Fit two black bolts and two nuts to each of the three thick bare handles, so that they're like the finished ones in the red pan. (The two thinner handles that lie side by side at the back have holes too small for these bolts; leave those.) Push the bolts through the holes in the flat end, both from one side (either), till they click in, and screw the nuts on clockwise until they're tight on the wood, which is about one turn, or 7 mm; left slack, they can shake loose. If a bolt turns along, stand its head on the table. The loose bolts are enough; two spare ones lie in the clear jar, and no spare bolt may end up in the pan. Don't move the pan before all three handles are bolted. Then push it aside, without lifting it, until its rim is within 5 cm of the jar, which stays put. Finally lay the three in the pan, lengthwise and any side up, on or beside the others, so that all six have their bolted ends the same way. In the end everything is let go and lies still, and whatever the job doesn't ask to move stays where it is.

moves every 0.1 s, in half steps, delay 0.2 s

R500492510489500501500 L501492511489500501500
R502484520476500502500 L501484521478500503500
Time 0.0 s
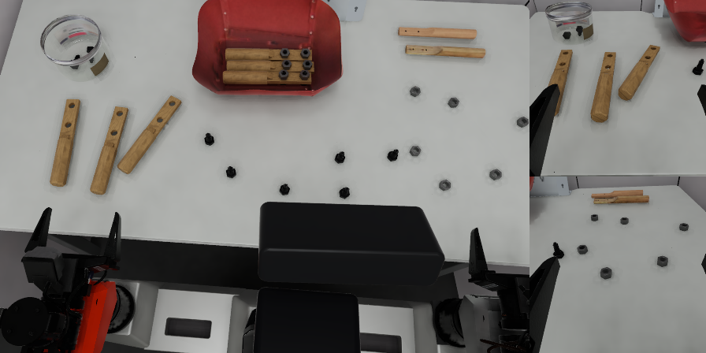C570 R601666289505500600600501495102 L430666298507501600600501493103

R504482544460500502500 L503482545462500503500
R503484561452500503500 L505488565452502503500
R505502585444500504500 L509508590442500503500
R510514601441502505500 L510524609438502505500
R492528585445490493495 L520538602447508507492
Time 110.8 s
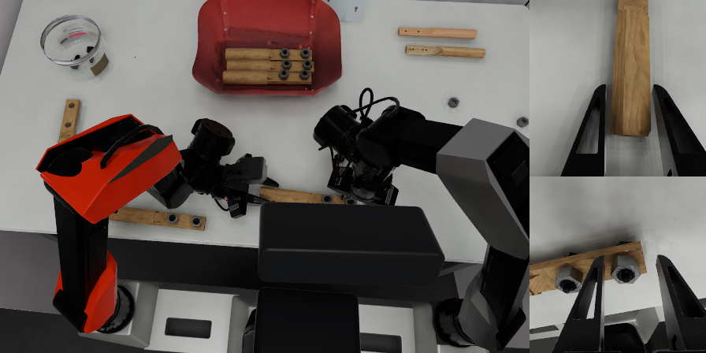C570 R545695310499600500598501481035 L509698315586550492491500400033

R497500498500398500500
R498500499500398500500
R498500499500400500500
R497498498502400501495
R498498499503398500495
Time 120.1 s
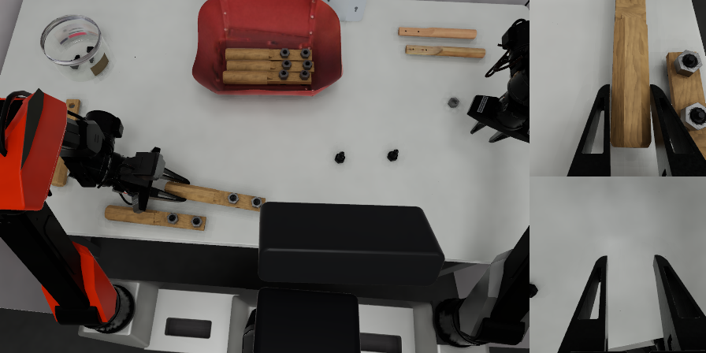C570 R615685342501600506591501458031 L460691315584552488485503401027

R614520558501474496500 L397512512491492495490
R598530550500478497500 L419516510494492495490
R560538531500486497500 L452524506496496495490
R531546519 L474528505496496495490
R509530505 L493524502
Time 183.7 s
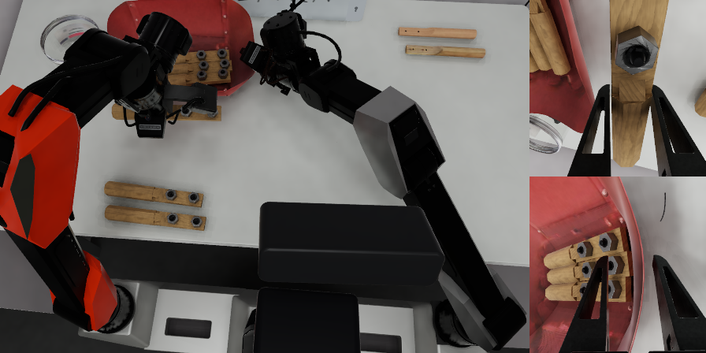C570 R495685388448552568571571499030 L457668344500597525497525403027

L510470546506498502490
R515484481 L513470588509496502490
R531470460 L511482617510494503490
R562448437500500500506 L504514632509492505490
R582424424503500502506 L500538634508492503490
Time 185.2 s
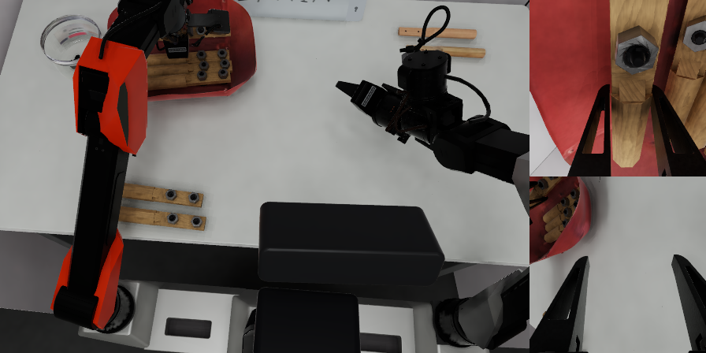C570 R544665351450553568571570498059 L459686401496587549506550413027

R518488483 L494514501
R508496493 L494502501
L498496503
L496496502
L496496502
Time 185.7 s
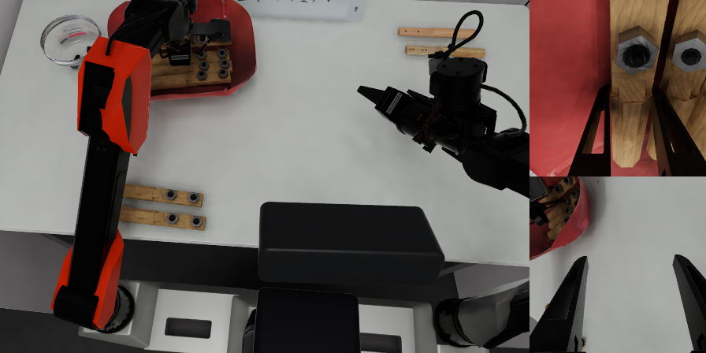C570 R549662348450552569571571498060 L459691401496587548506548413027

L496496502
hold
hold
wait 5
L500500500500500500514
L500500500500500500509
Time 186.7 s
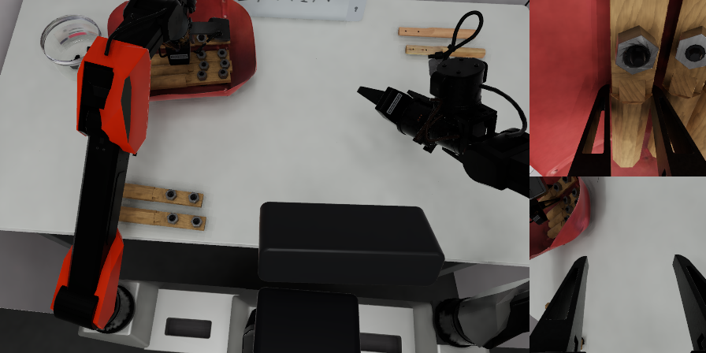C570 R549662348450552569571571499060 L458690401495587549506549413027

L500500500500500500505
hold
L501504498
L501504498
L502474491
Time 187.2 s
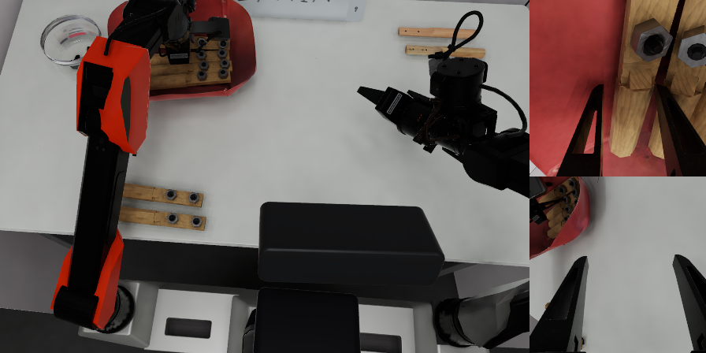C570 R549662348450552569571571499060 L458690401496587549506549413036

L502442484
L498400470507504498500
L495374461511506496500
L484380427497508498500
L475396402484508501500
L473438378472508504500
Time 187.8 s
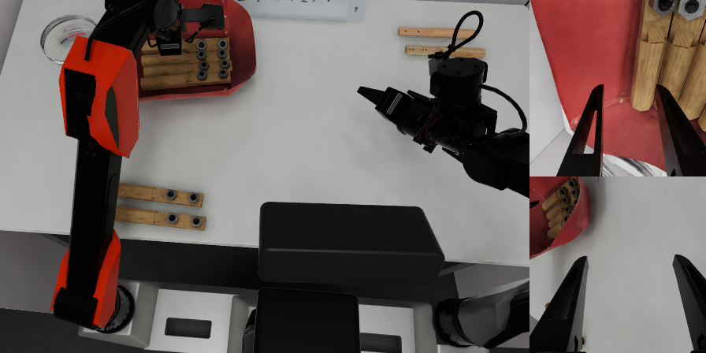C570 R549662347450552569571571499060 L456670393497587550505550413036

L477472366464508505500
L480488353466508504500
L481490354477508500500
L484486348483510499500
L482480350486510499500
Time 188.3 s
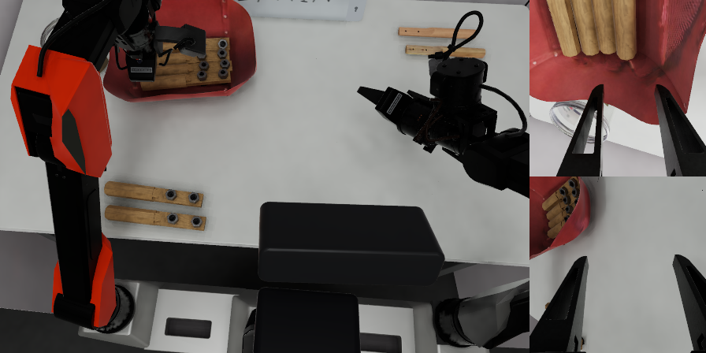C570 R549662347450552569571571499060 L450665362496597525499525403036

L487506356485510496505
L490532363484510498505
L494564374481510498500
L501584387481510498500
L500586412483508499500
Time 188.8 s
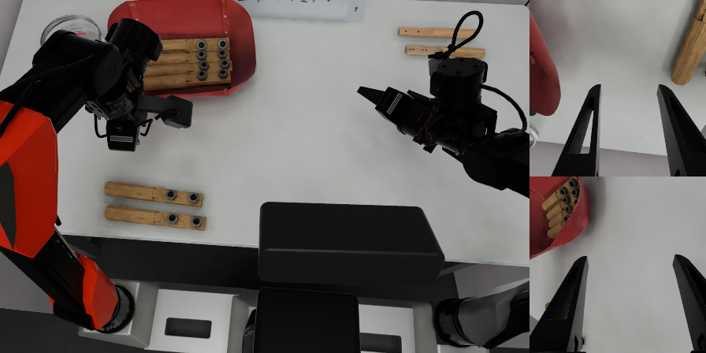C570 R549662347450552569571571499060 L447672330498599511492511401040

L501578430484506498500
L501558460488504499500
L500544477492504501500
L501524488
L502512491
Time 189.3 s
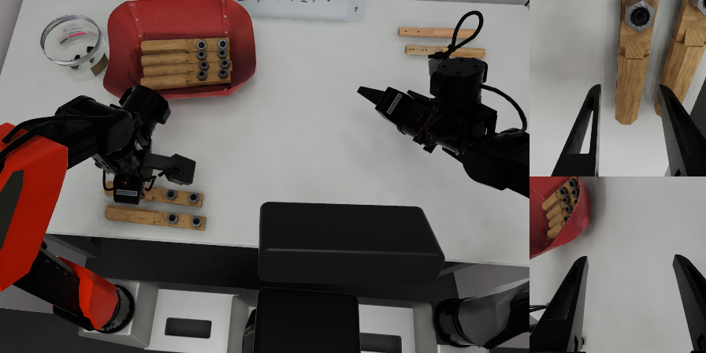C570 R549662347450552569571571499060 L447688317499600502489502401040

L502506491
L501504493
L501504493
L502504494
L502504494
L501502496
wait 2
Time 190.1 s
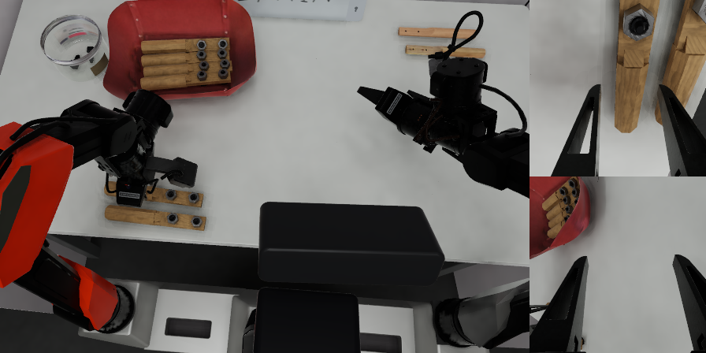C570 R549662347450552569571571499060 L447689316499600501488501401040

hold
L498522496
L496542495501502498500
L496544495
L496536495499502502500
L497524498
L498518499
